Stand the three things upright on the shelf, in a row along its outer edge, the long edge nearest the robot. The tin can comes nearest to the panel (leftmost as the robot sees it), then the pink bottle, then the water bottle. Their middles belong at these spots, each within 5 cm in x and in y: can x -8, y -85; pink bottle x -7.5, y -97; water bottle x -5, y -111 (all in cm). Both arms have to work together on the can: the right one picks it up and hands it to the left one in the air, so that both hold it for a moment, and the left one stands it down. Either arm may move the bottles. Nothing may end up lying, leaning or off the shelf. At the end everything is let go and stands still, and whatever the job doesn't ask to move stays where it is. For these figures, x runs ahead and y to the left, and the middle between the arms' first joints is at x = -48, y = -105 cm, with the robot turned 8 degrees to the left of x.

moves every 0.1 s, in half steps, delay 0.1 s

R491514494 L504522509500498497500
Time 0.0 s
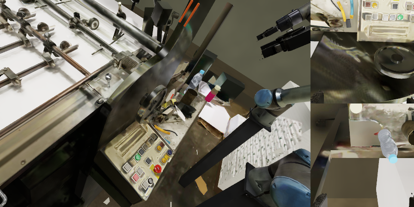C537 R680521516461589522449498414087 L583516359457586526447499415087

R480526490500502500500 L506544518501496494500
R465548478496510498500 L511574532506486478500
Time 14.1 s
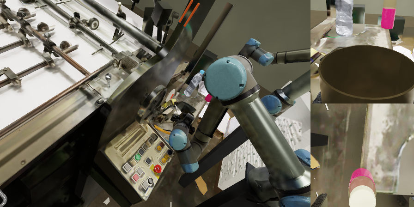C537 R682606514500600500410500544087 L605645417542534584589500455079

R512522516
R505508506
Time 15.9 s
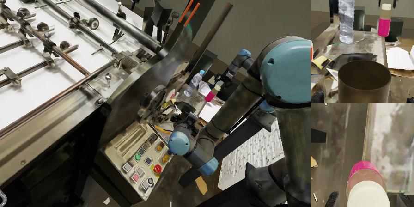C537 R685626519500600500410500544065 L596629400542534584589500455087

hold
hold
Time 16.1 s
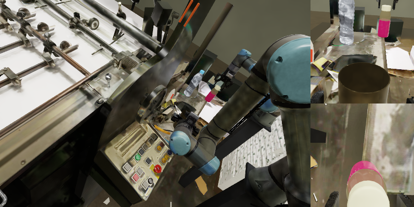C537 R685626519500600500410500544065 L596628399542534584589500455087

hold
hold
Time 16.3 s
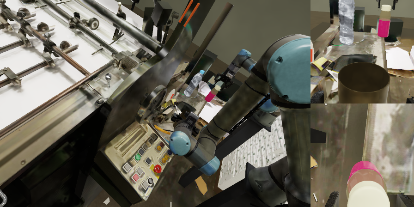C537 R685626519500600500410500544065 L596628399542534584589500455087

R500498500500500500460
R500496500500500500460
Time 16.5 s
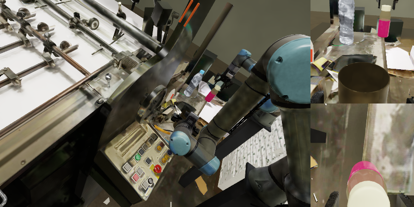C537 R685626519500600500410500544064 L596628399542534584589500455087

R500496500500500500460
R498498501502500499460
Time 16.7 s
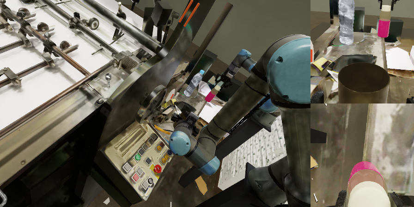C537 R685626518500600499410500544045 L596628399542534584589500455087

R498498501502500499460
R500498503502500499460
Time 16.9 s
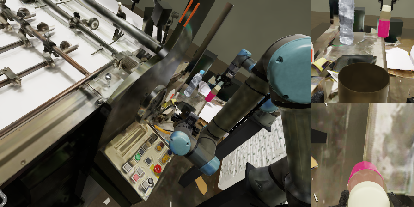C537 R685626518500600500410500544043 L596628399542534584589500455087

R500498503500500500460
hold
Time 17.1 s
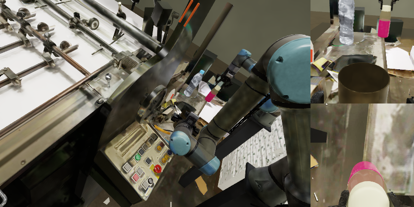C537 R685626518500600500410500544043 L596628399542534584589500455087

R500482503
R498466501
R486438488
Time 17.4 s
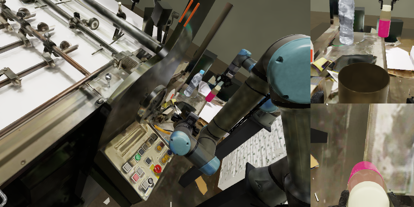C537 R685624518501600500410501544043 L596628399542534584589500455087

R476426473
R446432435
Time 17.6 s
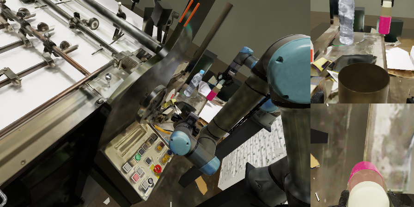C537 R684619517501600499410501544043 L596628399542534584589500455087

R426450410
R408474386
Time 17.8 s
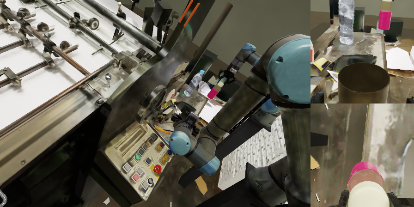C537 R679613511501600500410501544043 L596628399542534584589500455087

R405486386
R405496381
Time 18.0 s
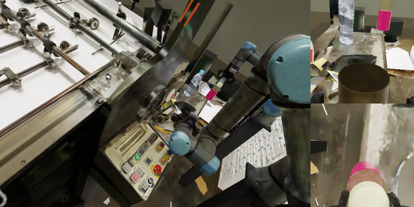C537 R671611500500600500410500544043 L596628399542534584589500455087

R405500381
R405500381
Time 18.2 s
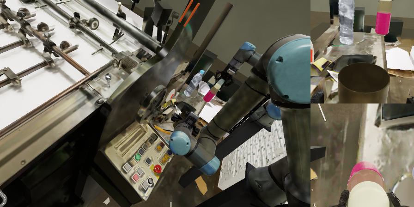C537 R662611490500600500410500544043 L596628399542534584589500455087

R405500381
R403498382
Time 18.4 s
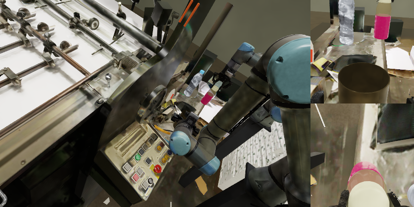C537 R654611479500600500410500544043 L596628399542534584589500455087

R405500381
R405502381
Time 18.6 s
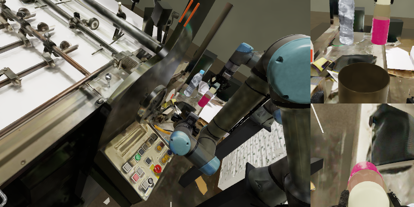C537 R645611468500600500410500544043 L596628399542534584589500455087

R405504381
R410518385
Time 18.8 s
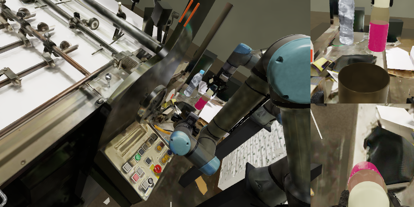C537 R636611457500600500410500544043 L596628399542534584589500455087

R415530391
R437552420
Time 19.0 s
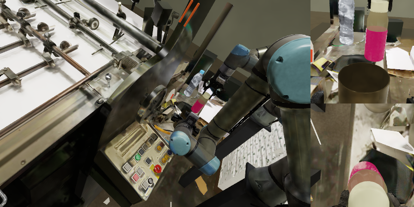C537 R628613447500600500410500544043 L596628399542534584589500455087

R454562447
R481558477
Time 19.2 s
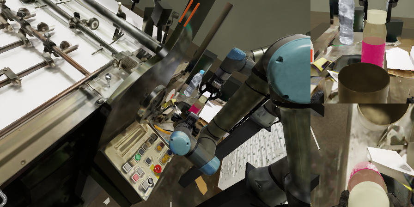C537 R623618439501600500410501544043 L596628399542534584589500455087

R490542490
R497524500
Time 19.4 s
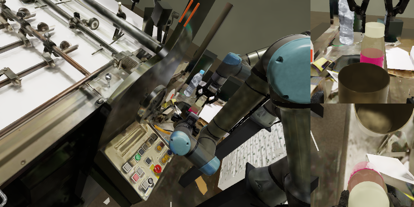C537 R621623438500600500410500544043 L596628399542534584589500455087

R500518500
R500508500
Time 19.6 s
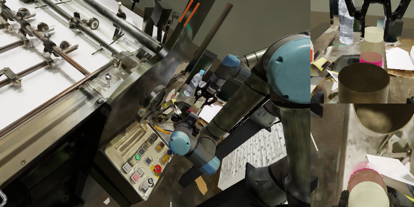C537 R621625438500600500410500544043 L596628399542534584589500455087

R502506499
R504504499
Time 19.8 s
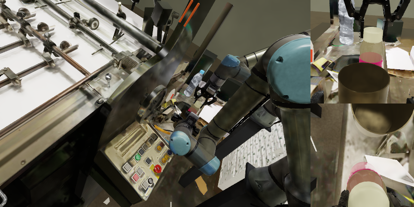C537 R620626438500600500410500544043 L596628399542534584589500455087

R504504499
R504504499
R504504499
R504504499
R504504499
R504502499500500500522
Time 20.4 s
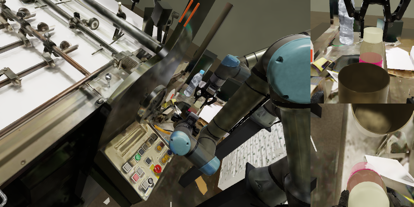C537 R620626438500600500410500544043 L596628399542534584589500455087

R504502499500500500522
R504480499500500500522
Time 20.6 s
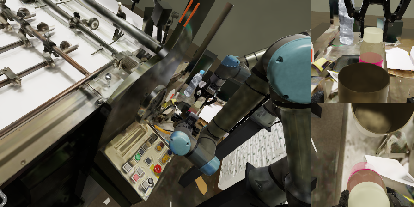C537 R620626438500600500410500544046 L596628399542534584589500455087

R500458500500500500515
R501420519
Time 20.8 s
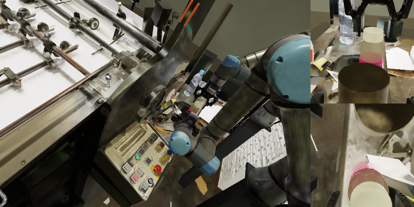C537 R621625437500600500410500544063 L596628399542534584589500455087

R502400538
R509396585
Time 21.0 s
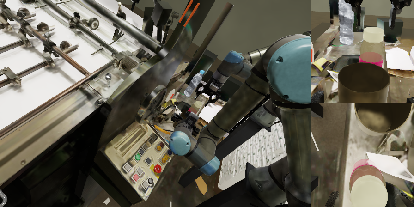C537 R621618439500600500410500544065 L596628399542534584589500455087

R513408614
R518426642
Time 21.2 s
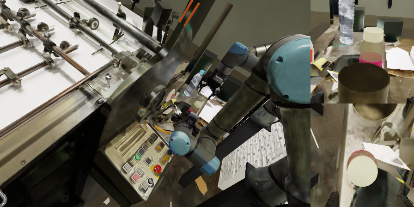C537 R622609447500600500410500544065 L596628399542534584589500455087

R519434644
R522442647
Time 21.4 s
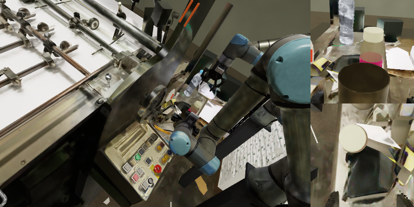C537 R624602460500600500410500544065 L596628399542534584589500455087

R522440647
R520442648
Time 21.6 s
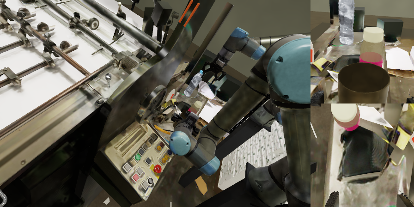C537 R626597473500600500410500544065 L596628399542534584589500455087

R520444648
R519454639
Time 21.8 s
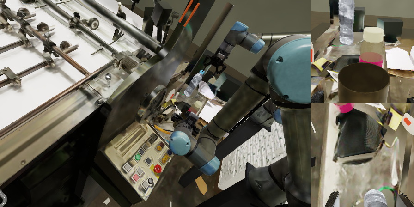C537 R628592487500600500410500544065 L596628399542534584589500455087

R519462629
R513488594
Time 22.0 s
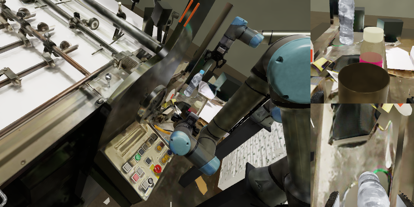C537 R630588499500600500410500544065 L596628399542534584589500455087

R509508565
R503514528
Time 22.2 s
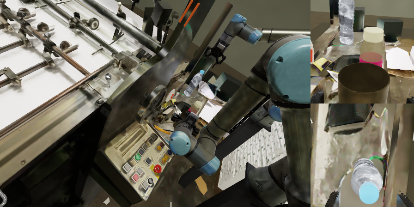C537 R631587508500600500410500544065 L596628399542534584589500455087

R501506512
hold
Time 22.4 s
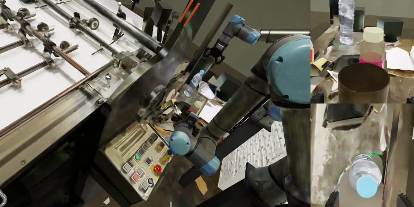C537 R632589510500600500410500544065 L596628399542534584589500455087

hold
R500510500500500500489
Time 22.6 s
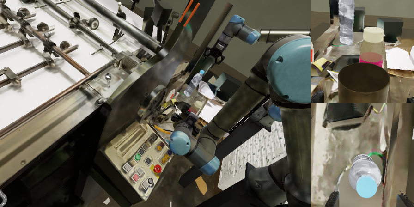C537 R632589510500600500410500544065 L596628399542534584589500455087

R500522500500500500489
R501542502500500500490
